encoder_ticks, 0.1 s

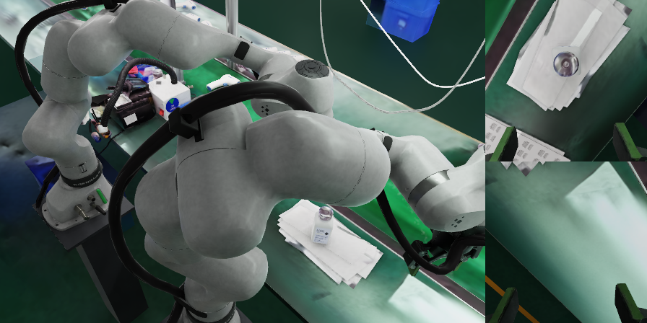R joints 19 -17 -59 -131 -17 121 -81, 358 -636 262, -1 0 -100, 80 -60 -1, 86. L joints -51 24 -7 -92 5 125 -3, 389 -294 261, 10 -12 -99, -82 -57 -2, 85. Camera -255 -660 1040, 50 50 -71, 71 -71 1
2267,1860,1377,552,1857,3425,1125,86,1465,2326,1970,1006,2109,3465,2011,85

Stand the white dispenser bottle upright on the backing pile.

2267,1860,1377,552,1857,3425,1125,86,1464,2330,1970,1013,2109,3465,2010,85
